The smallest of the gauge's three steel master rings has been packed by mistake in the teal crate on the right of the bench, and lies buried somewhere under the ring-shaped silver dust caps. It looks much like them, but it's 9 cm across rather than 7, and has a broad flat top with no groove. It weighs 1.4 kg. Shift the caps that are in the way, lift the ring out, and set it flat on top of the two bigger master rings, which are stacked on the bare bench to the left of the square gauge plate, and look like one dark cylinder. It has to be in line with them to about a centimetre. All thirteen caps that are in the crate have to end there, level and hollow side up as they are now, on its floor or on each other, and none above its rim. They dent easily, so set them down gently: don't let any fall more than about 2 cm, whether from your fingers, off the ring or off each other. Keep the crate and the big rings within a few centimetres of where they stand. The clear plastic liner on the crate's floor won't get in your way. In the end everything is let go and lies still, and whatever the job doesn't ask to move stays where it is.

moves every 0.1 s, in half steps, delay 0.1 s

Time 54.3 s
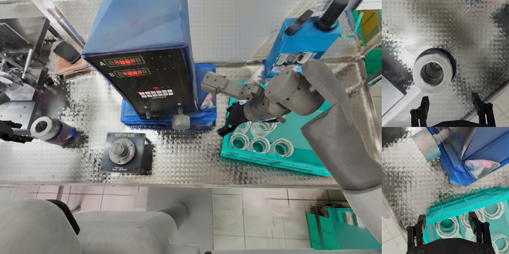C570 R512634300464591518545500589071e577583221 L339642298515597518577500436072e321585208

hold
hold
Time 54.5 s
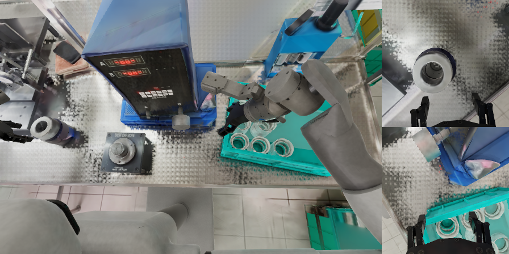C570 R512634300464591518545500589071e577583221 L339642298515597518577500436072e321585208

done
